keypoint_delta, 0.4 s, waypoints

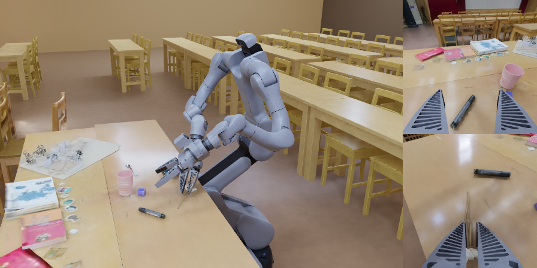R -73 846 1551, -19 79 -59, -95 0 32, 23. L -180 708 1412, -82 57 -9, -10 0 99, 119. Base. Camera 872, 0 34 94, 100 0 0

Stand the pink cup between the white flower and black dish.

R499487505506499498497499501 L500500500499500499501500500 B500500500
